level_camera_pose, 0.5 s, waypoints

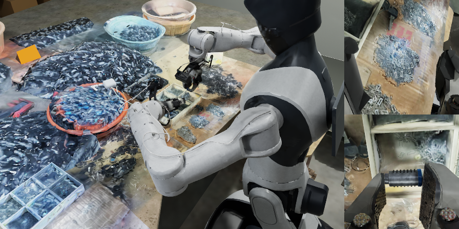R 92 828 1157, -15 97 -16, -75 -1 66, 28. L 27 787 994, 53 37 76, 78 -56 -27, 57. Camera 928, 0 65 76, 100 -1 0
R523707539485597484425499566028 L507697498553537576578444473057

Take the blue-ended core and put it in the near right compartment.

R524721543500600500422500563000 L506698497558519579580466450058
